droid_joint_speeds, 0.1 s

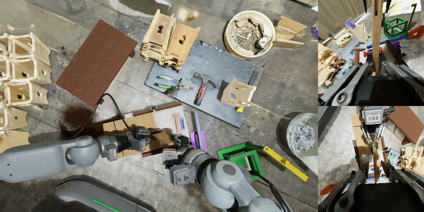R joints 45 43 -111 112 28 -10 -27, 385 -108 297, 9 38 -92, 85 45 27, 37. L joints 51 -49 34 -100 -12 7 -1, 390 -61 211, 53 -73 -44, -85 -45 -28, 12. Camera 423 -39 1003, 8 4 -100, 41 -91 0

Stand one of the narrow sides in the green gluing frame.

[0.02, -0.04, 0.01, -0.01, -0.01, 0.06, -0.01, 1.00, 0.00, 0.00, 0.01, 0.00, -0.01, -0.01, -0.01, 1.00]
